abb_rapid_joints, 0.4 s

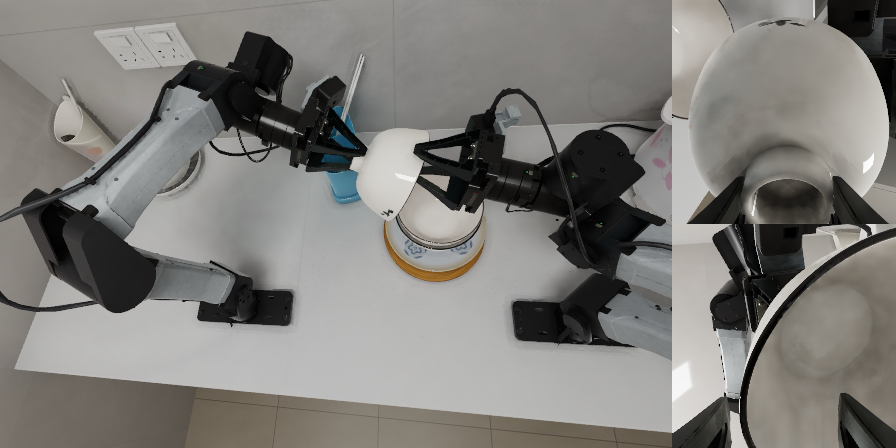R joints 42 47 24 30 -34 96, 159 -36 301, 23 97 9, -1 9 -100, 55. L joints -23 79 71 -62 68 -21, 187 62 280, -24 -90 -35, -9 -34 94, 41. Camera -114 -9 727, 39 18 -90, 8 -98 -16
T_ROB_R: MoveAbsJ [42.3,47.4,23.6,30.1,-33.9,95.7], vmax, fine, tool0;
T_ROB_R: g_MoveTo 55.0;
T_ROB_L: MoveAbsJ [-22.7,79.4,70.7,-62.0,68.1,-21.0], vmax, fine, tool0;
T_ROB_L: g_MoveTo 41.2;

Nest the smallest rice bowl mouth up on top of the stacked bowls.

T_ROB_R: MoveAbsJ [42.1,47.2,24.7,30.6,-32.6,94.8], vmax, fine, tool0;
T_ROB_R: g_MoveTo 55.7;
T_ROB_L: MoveAbsJ [-22.8,79.1,71.0,-62.3,68.4,-20.7], vmax, fine, tool0;
T_ROB_L: g_MoveTo 0.0;
